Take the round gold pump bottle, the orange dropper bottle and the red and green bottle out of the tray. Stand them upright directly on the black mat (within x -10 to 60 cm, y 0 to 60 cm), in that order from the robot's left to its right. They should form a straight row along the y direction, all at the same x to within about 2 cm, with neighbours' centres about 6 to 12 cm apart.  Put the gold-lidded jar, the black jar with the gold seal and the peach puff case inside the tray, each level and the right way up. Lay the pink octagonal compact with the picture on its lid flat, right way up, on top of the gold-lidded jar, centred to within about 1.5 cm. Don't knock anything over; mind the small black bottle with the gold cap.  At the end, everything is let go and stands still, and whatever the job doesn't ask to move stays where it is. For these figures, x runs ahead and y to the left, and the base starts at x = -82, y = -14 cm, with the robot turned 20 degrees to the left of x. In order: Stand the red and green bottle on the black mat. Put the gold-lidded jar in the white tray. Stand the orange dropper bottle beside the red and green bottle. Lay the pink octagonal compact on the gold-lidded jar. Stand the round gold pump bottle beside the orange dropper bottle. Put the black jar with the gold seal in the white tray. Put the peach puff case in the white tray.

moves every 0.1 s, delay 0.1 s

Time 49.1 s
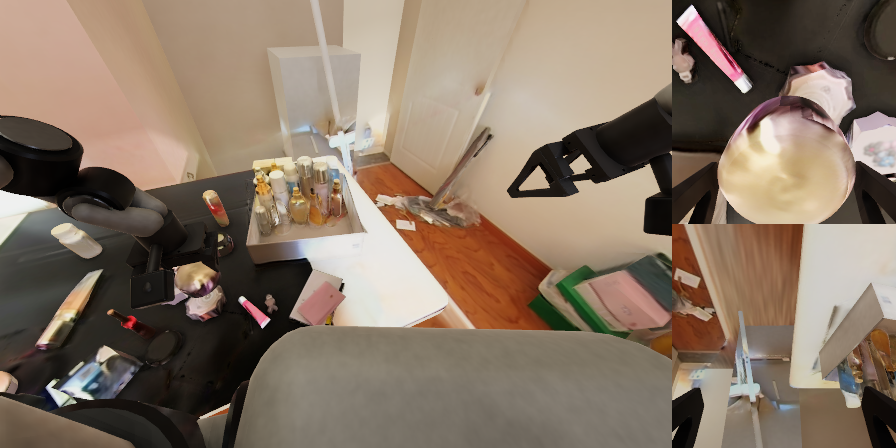C546 R580555322482589542408501461089e609498227 L435595310500600501404500472075e421506239

L506489526
L506484536
L507490524
L508493522500502500500
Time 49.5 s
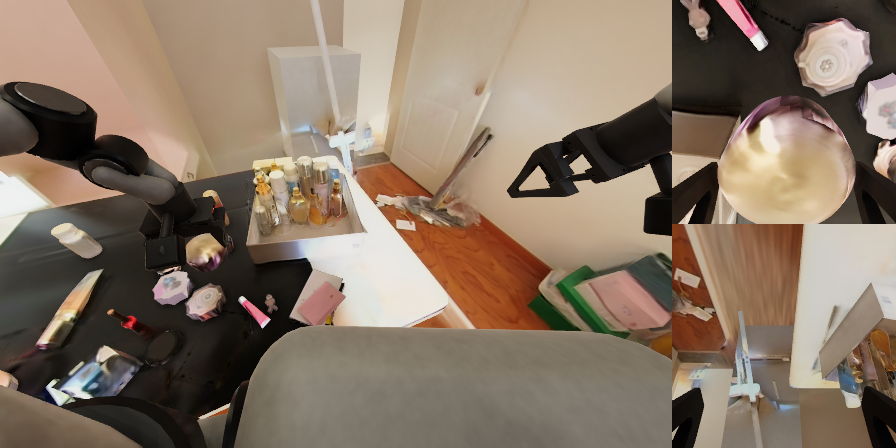C546 R580555322482589542408501461089e609498227 L437590319500600501404501472075e421506247

L510491527
L513488536500502500500
L512493523
L515496520
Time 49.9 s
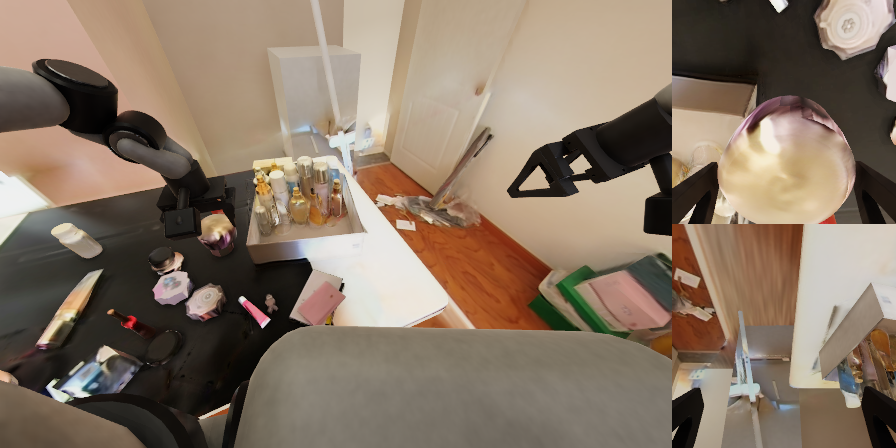C546 R580555322482589542408501461089e609498227 L440587330500600501404501473075e422507256

L519496524500502500500
L524494533
L519496522
L520501518500502500500
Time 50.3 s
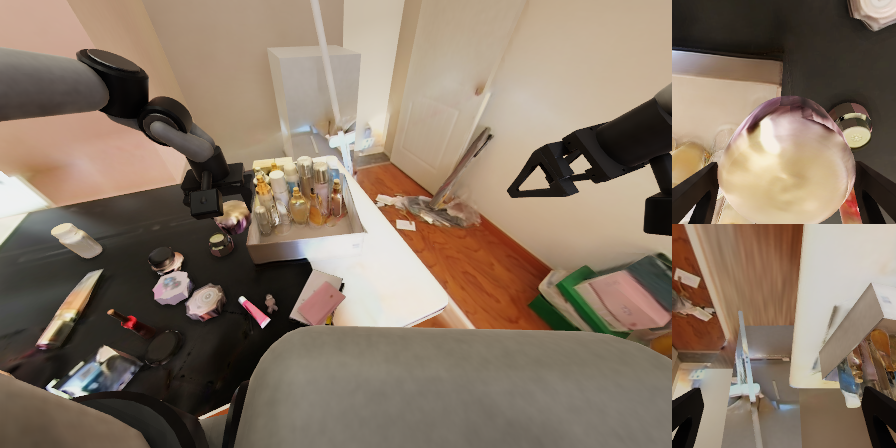C546 R580555322482589542408501461089e609498227 L448585340501600501403501475075e424508266

L525503519
L534503524500502500500
L526502516
L524505513
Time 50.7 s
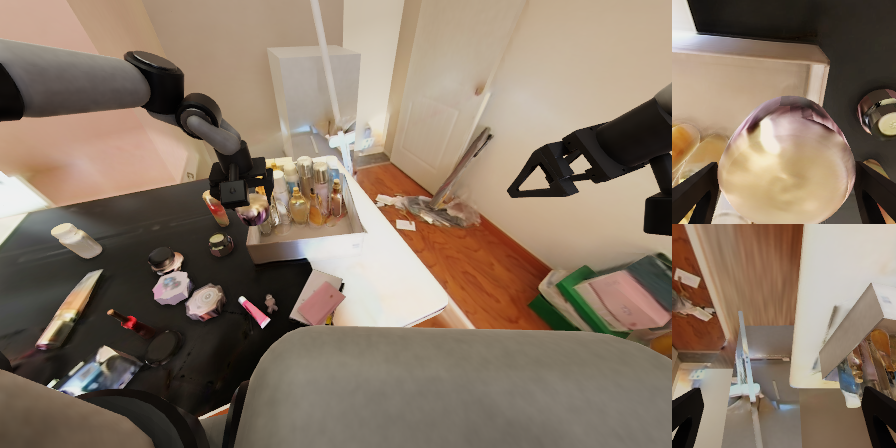C546 R580555322482589542408501461089e609498227 L456586346501600500403501477075e427509273

L527508513500501500500
L536510515
L528506510
L526508508500502500500
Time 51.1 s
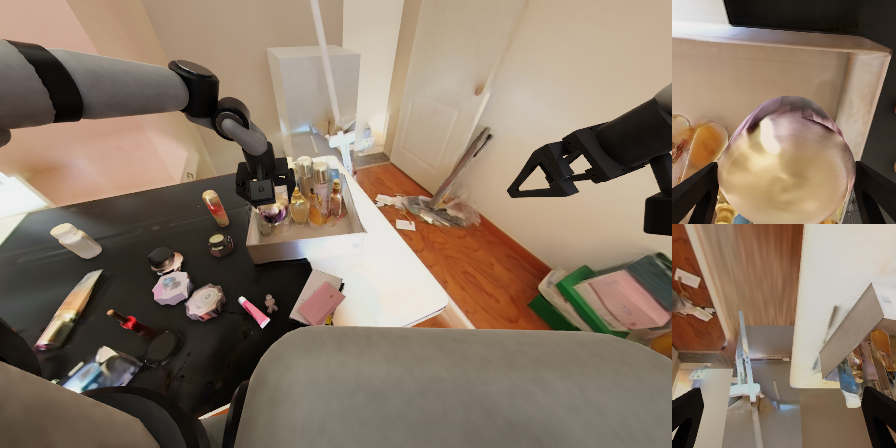C546 R580555322482589542408501461089e609498227 L466589350501600500402501478075e430511280

L528511509
L537515510
L527511506500502500500
L525513504
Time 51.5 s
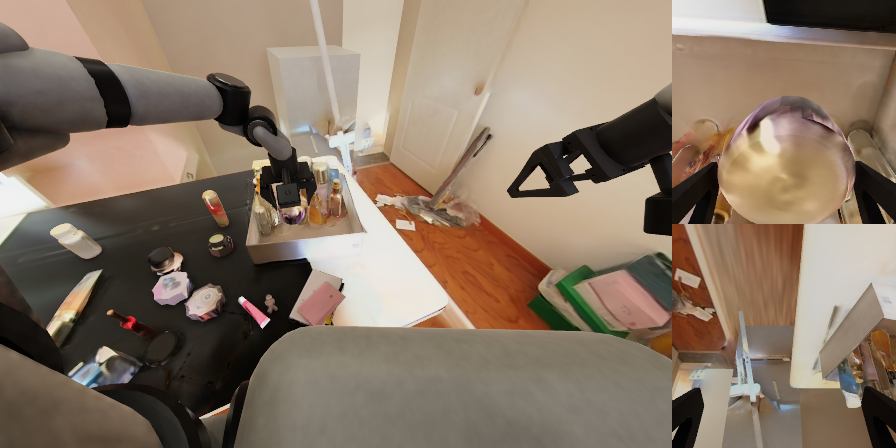C546 R580555322482589542408501461089e609498227 L477593353501600500402501479075e434514286

L526516506500502500500
L534521505
L525515503
L521517503
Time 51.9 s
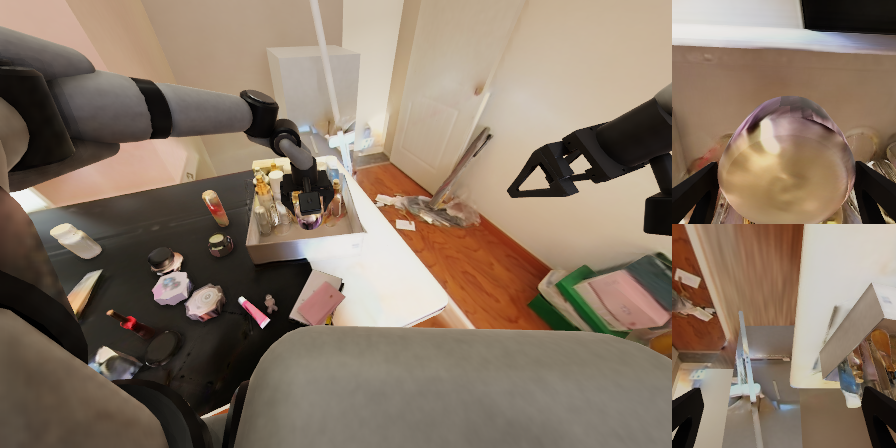C546 R580555322482589542408501461089e609498227 L486600354501600499402501481075e437518291

L520523504501501501500
L527530502
L522521500
L513524500
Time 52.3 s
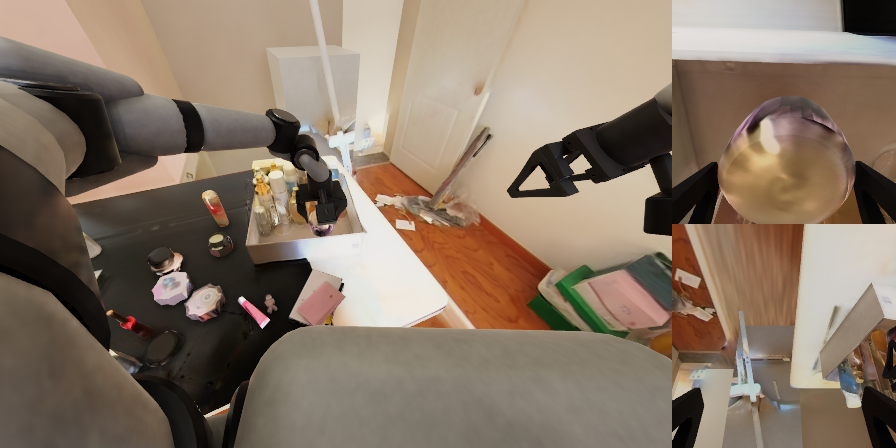C546 R580555322482589542408501461089e609498227 L494608355500600499402500481075e441523296

L507530502
L507530501
L508525497
L505518500
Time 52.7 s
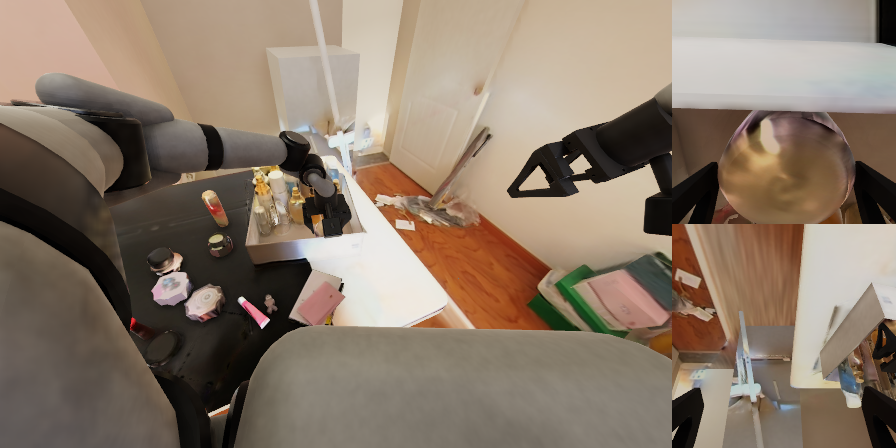C546 R580555322482589542408501461089e609498227 L497620355500600498402500481075e443528299

L502510501
L503504501
L504501501501501499514
L503501501501501499509
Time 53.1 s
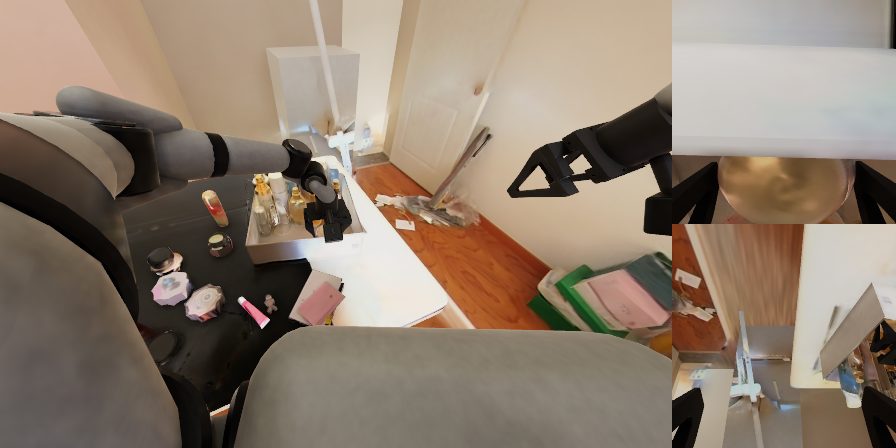C546 R580555322482589542408501461089e609498227 L496622355500600499402500481076e444530300

L503502500500501500505
L502501500
L502501499
L503500499
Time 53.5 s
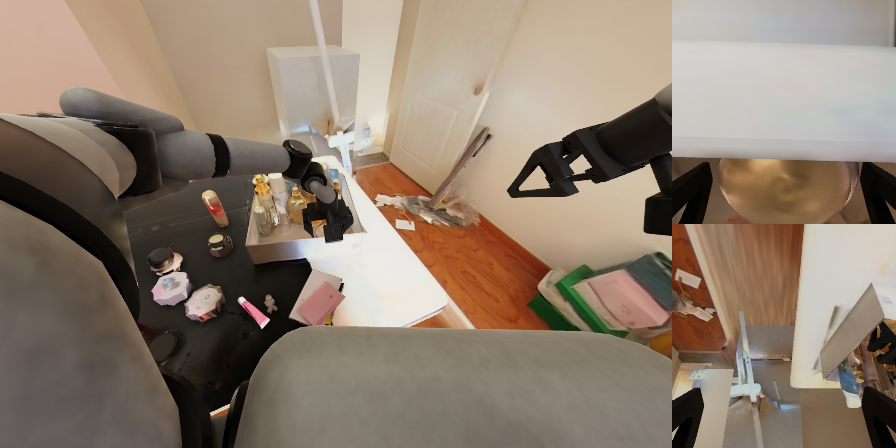C546 R580555322482589542408501461089e609498227 L497622356500600499402500481084e444531300

L503500499
L503490499
L503480499
L501470500503499500500
L500462503507497501500
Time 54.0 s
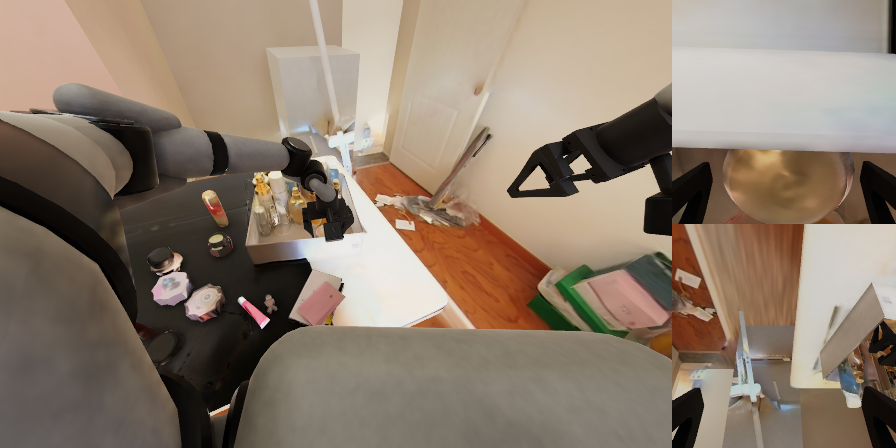C546 R580555322482589542408501461089e609498227 L497619355501600498402501481084e443529299

L497466503511492503495
L494472503513489504495
L496476502513489505490
L499475504514489505490
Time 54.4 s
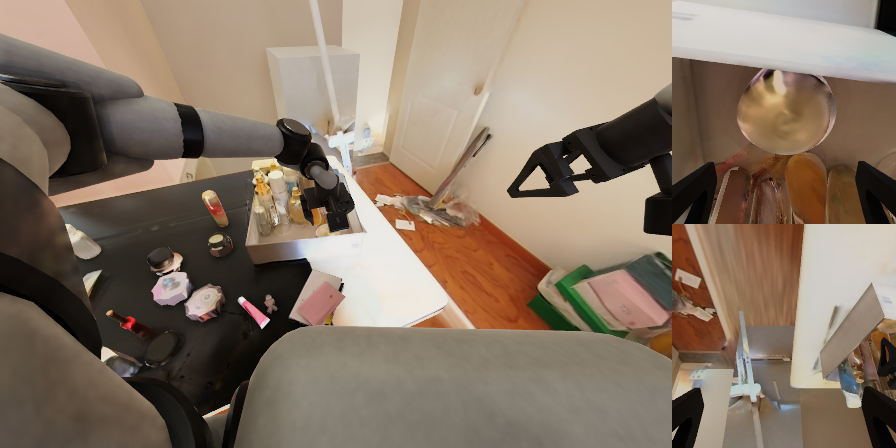C546 R580555322482589542408501461089e609498227 L496606357496599515406501467075e440519293

L502476504514489506490
L501477504513490507491
L500478506513490508490
L502479506513490508491
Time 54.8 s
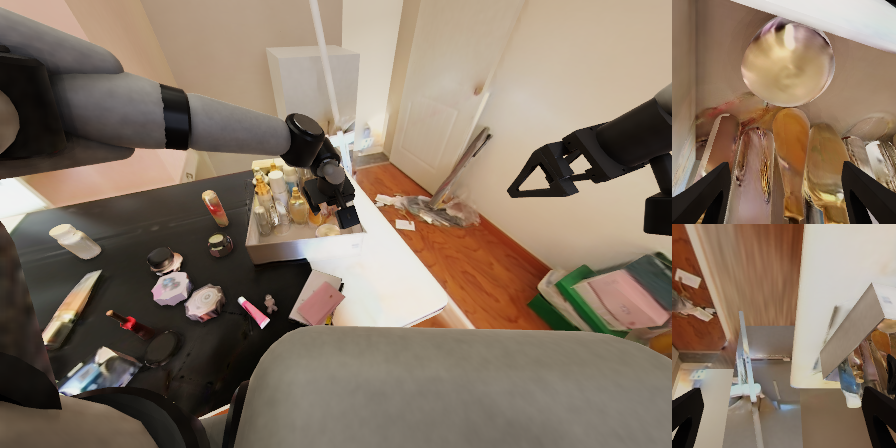C546 R580555322482589542408501461089e609498227 L495599359486595529412501453060e440514290

L503481507513490508490
L504481509512490509492
L500487514511490509490
L499493515510492508493
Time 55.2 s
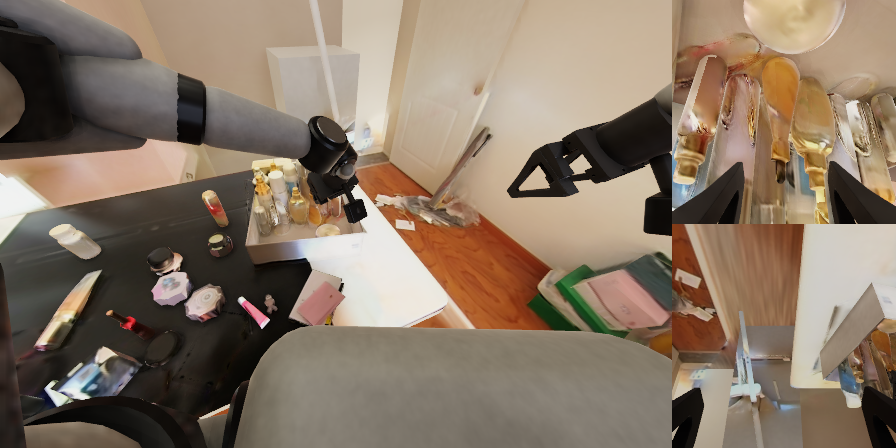C546 R580555322482589542408501461089e609498227 L495592363468585541422501438044e445511292

L497498512507494507500
L497501509505496505493
L499502508505497504495
L497503506504497504500
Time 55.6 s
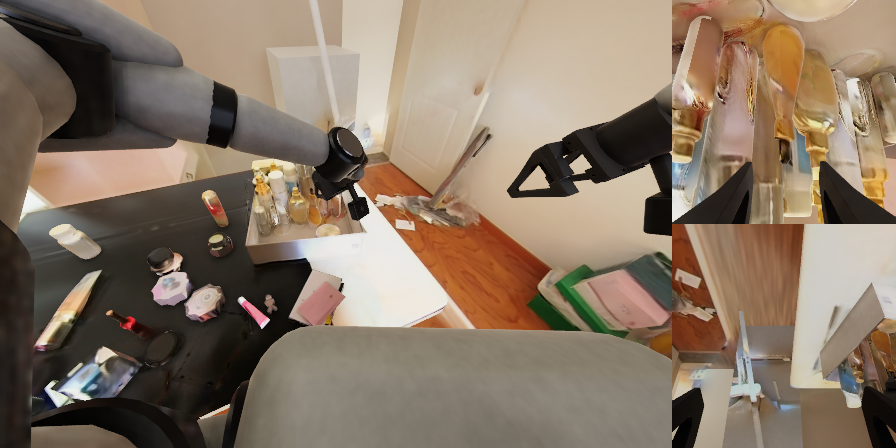C546 R580555322482589542408501461089e609498227 L493592367459580545427500432035e449511295

L499503505503498503500
L499503505503498503500
L498504504503498503500
L499504504502498503500
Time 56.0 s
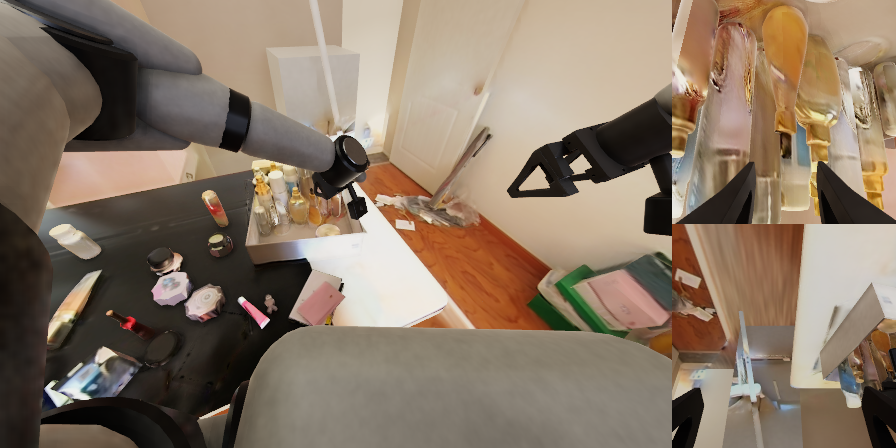C546 R580555322482589542408501461089e609498227 L491593369454576546430501429034e452512296

L500503503502499502500
L500501502
hold
hold
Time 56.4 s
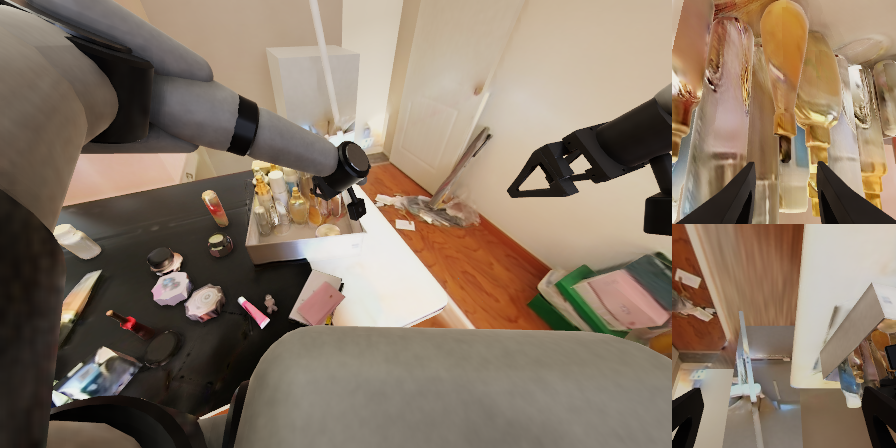C546 R580555322482589542408501461089e609498227 L491594370452574546431500428034e453513298

hold
hold
L496508505
L491515509500499501500
L486522511
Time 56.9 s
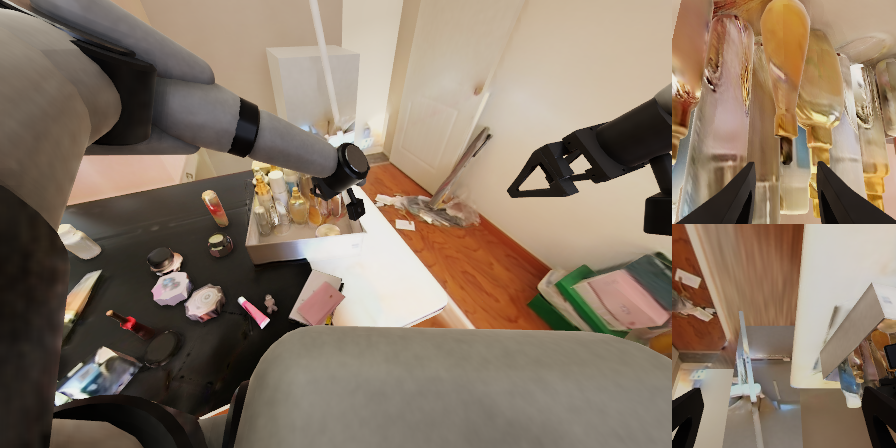C546 R580555322482589542408501461089e609498227 L489595372451574547431500427034e453514298

L487522512
L491518509
L493514507
L498508504
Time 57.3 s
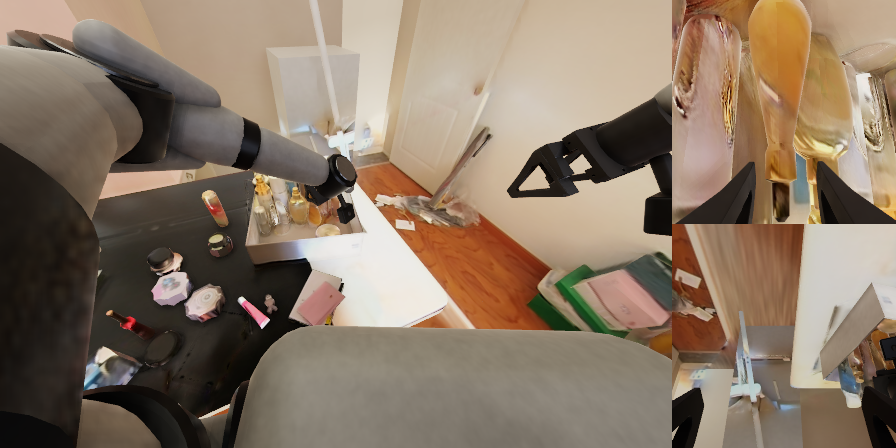C546 R580555322482589542408501461089e609498227 L484603376450573546433500426034e453519300

L500504502
L502500501500502500495
L502500501500501500495
L501499501501501500490
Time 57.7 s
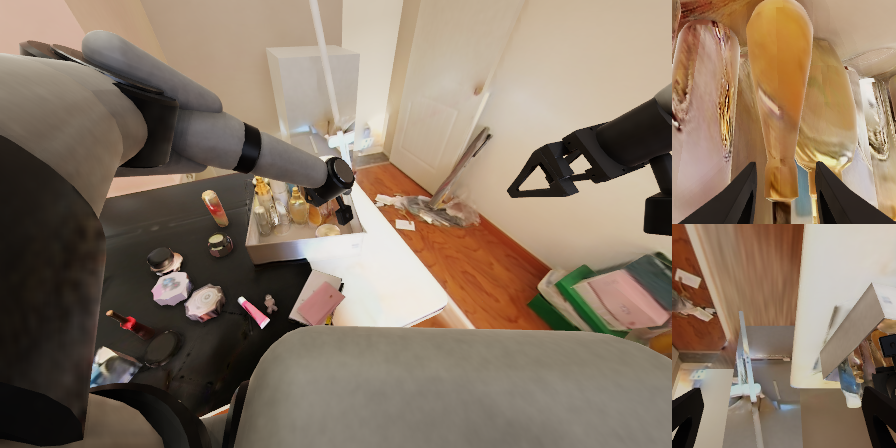C546 R580555322482589542408501461089e609498227 L483604377450574546432499427029e453521301

L501499501501501500490
L501499500500501499490
L501500500500500499490
L501500500500500500495
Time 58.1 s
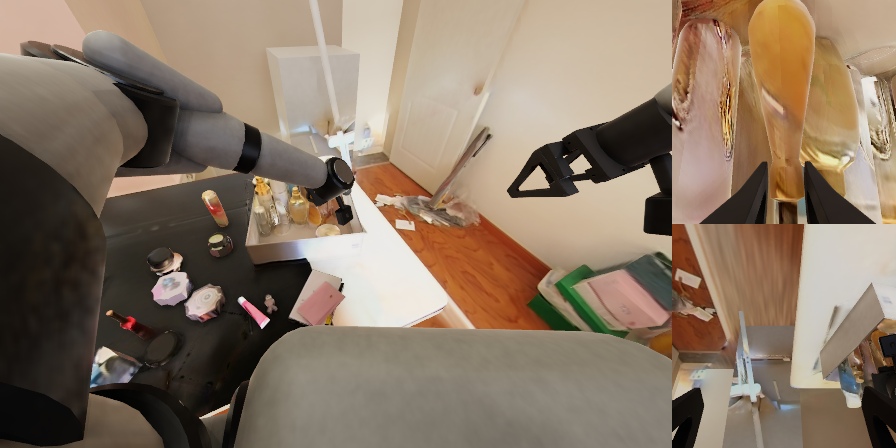C546 R580555322482589542408501461089e609498227 L483604377450573546432500427019e453521301

L501500500500500500491
L501500500500500499495
L501500500500500499495
L503494499500500500495
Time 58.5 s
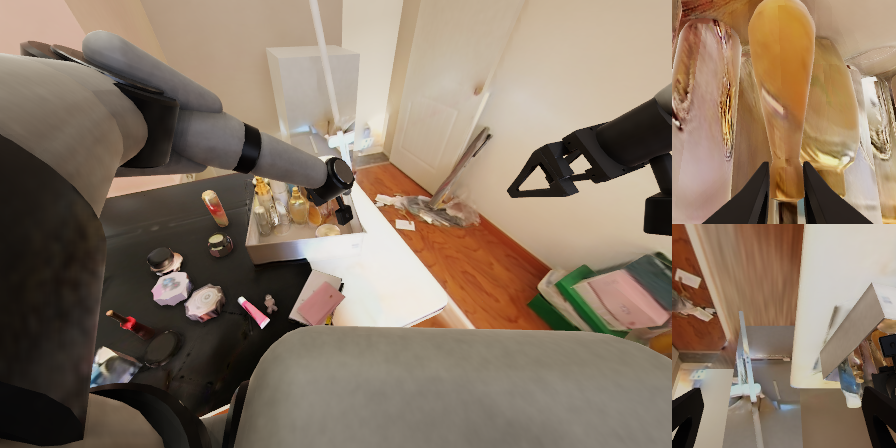C546 R580555322482589542408501461089e609498227 L483604377450573546432500427019e453520300

L506488499500501500505
L506482499
L506477500
L503472502
L500473502
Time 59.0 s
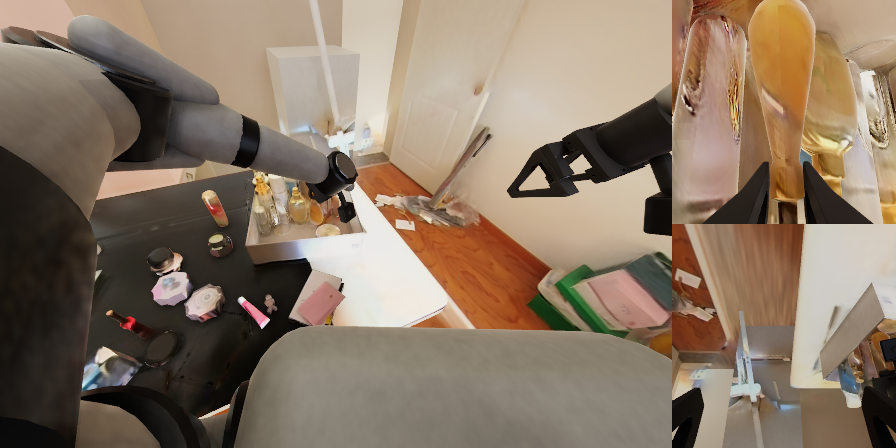C546 R580555322482589542408501461089e609498227 L485599376451574546431499427019e453518299

L501474501
L502474501
L502481501
L502489501
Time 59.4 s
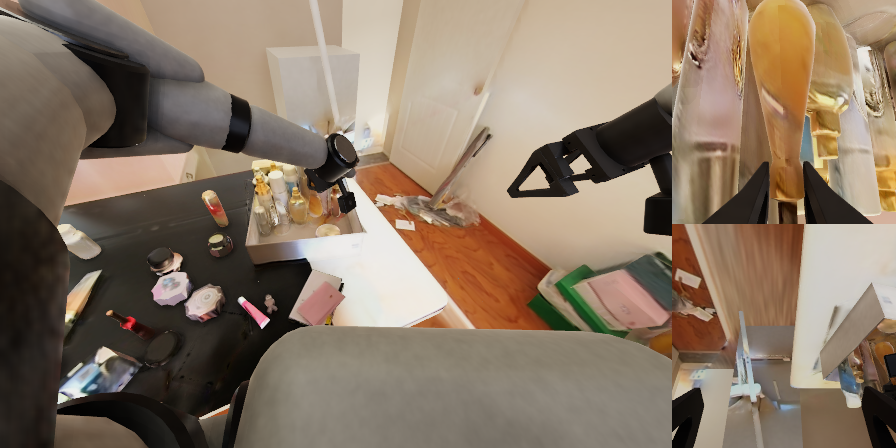C546 R580555322482589542408501461089e609498227 L485593377451574546431500427019e452514298

L501495499
L501496499
L501496499
L501496500
L501496500
L501496500
L501496500
L501496500
L501496500
L501496500
L500496501
L500497501
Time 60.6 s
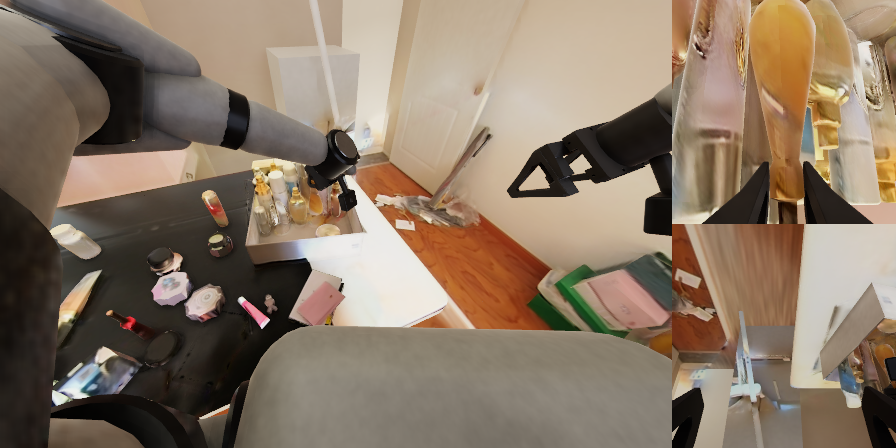C546 R580555322482589542408501461089e609498227 L485591376451573547431500427019e452513297

L500498500
L501498500
L501498500
L501498501
L501498501
L501498501
L501498501
L501498501
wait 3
L508493490
L515487481
L512483472
L502484469
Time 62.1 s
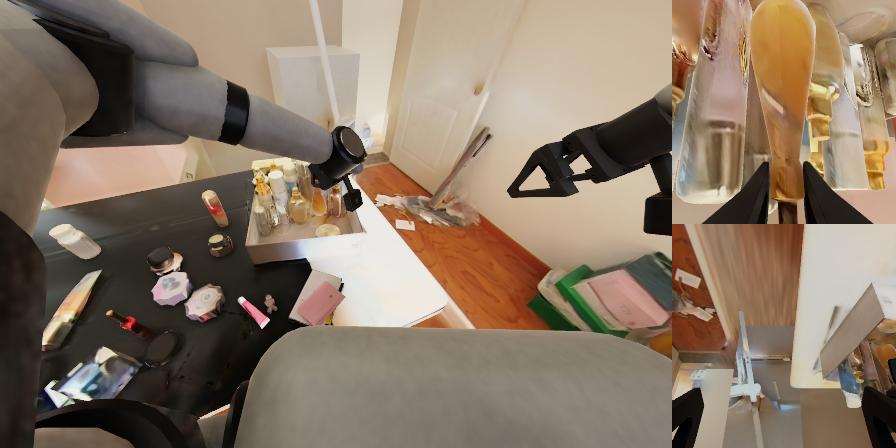C546 R580555322482589542408501461089e609498227 L489588372451574547431500428019e452510295

L483485472
L471485478
L468486484e484481472
L468488487e484483471
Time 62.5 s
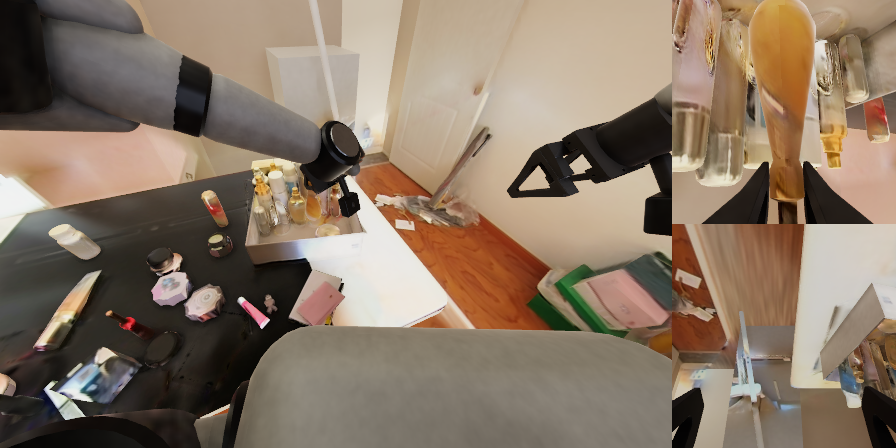C545 R576550325482589542408501460089e605493229 L480577363450574546432499427019e443499289

L469487489
L465487490501501499500
L474491494
L474493495501501500500
